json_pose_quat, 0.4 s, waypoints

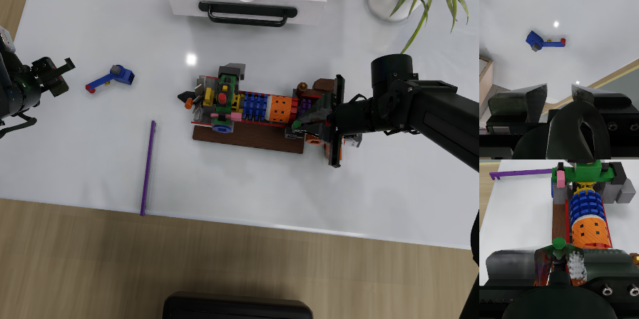R 441 -89 141, 4 77 -64, 100 -7 -1, 14. L 462 378 211, 55 14 -83, -46 88 -15, 35. Camera 207 12 773, 24 2 -97, 7 -100 0
{"right": {"position": [0.441, -0.089, 0.141], "rotation": [0.293, -0.663, -0.617, -0.306], "gripper": 0.014}, "left": {"position": [0.462, 0.378, 0.211], "rotation": [0.295, -0.248, 0.923, -0.003], "gripper": 0.035}}

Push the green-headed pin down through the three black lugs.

{"right": {"position": [0.441, -0.089, 0.127], "rotation": [0.291, -0.661, -0.619, -0.307], "gripper": 0.000}, "left": {"gripper": 0.036}}
